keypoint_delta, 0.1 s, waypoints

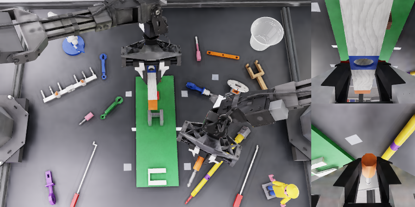R 108 740 65, -18 90 -39, 90 -1 -44, 15. L -19 702 273, 0 86 -51, 100 3 4, 24. Camera 800, -1 96 29, 100 1 0

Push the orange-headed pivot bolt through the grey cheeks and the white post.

R500499499514500496487501509 L504508508476499500524501502
